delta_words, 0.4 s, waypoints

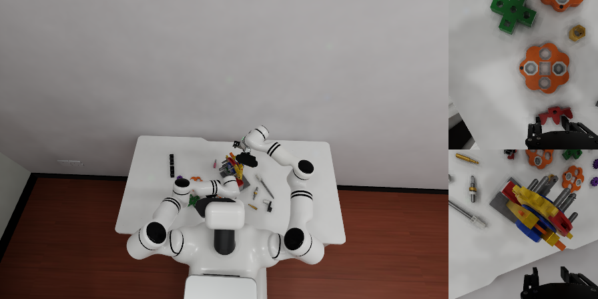R 60 1144 672, -17 91 37, -93 -27 24, 42. L 10 1355 422, 0 100 0, 51 0 86, 41. Camera 1373, -1 87 50, 100 2 0

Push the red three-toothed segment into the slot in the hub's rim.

R right 0 open 1 L right 1 down 2 near 1 close 41
